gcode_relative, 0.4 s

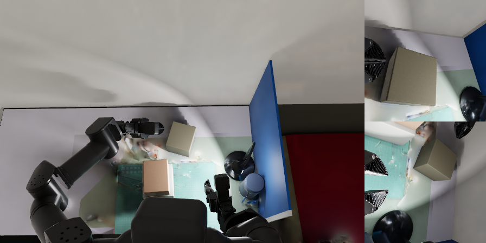R 264 -141 194, 63 12 -77, 14 -99 -4, 23. L 514 72 141, 27 -57 -78, -94 2 -34, 0. Camera 28 -30 1456, 37 0 -93, -1 -100 -1

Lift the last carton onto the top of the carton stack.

T1 G91 G1 X2.3 Y45.0 Z-8.2 A1.9 B-2.9 C-0.5 S0.0
T2 G91 G1 X1.1 Y0.2 Z5.2 A-4.7 B3.3 C5.7 S0.0
